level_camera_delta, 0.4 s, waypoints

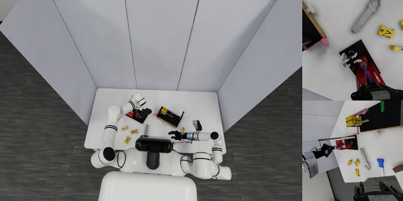R 155 1251 392, -79 57 21, 48 80 -37, 46. L -123 1299 634, -16 95 26, -85 0 -53, 5. Camera 1458, 0 88 48, 100 0 0

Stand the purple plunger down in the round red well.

R500500500500500500499 L500528500500500500495
